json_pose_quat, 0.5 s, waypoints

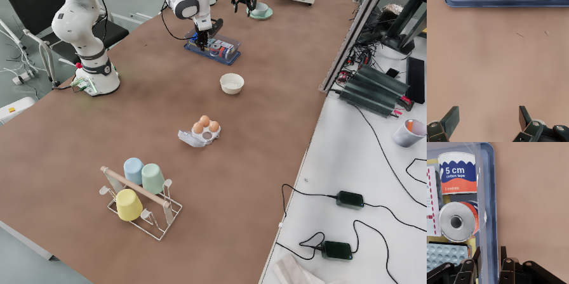R 308 -70 65, 0 19 -98, -4 -98 -19, 28. L 388 253 132, -1 0 -100, -100 2 1, 80. Camera 884 -1138 848, -24 54 -81, 89 46 4
{"right": {"position": [0.308, -0.070, 0.065], "rotation": [0.097, -0.995, 0.020, 0.003], "gripper": 0.028}, "left": {"position": [0.388, 0.253, 0.132], "rotation": [0.003, 0.698, -0.716, -0.003], "gripper": 0.080}}

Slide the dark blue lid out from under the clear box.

{"right": {"position": [0.314, -0.058, 0.060], "rotation": [0.104, -0.994, 0.019, 0.000]}, "left": {"position": [0.387, 0.253, 0.132]}}
